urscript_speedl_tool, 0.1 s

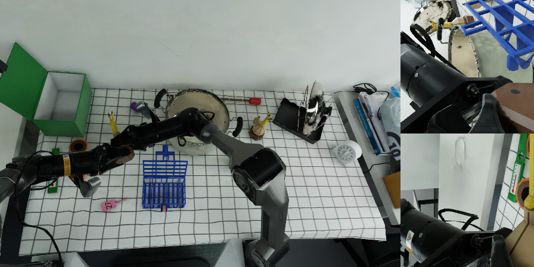R -125 700 313, -90 39 -20, 37 92 14, 47. L -114 701 272, 87 35 34, -34 94 -9, 58. Camera 864, 14 88 46, 99 -16 0

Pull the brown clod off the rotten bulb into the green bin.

speedl(in_tool([0.005, -0.001, -0.001, 0.00, 0.00, 0.00]), a=5) # right
rq_move(252) # right
speedl(in_tool([0.003, 0.012, 0.005, -0.02, 0.00, -0.04]), a=5) # left
rq_move(210) # left
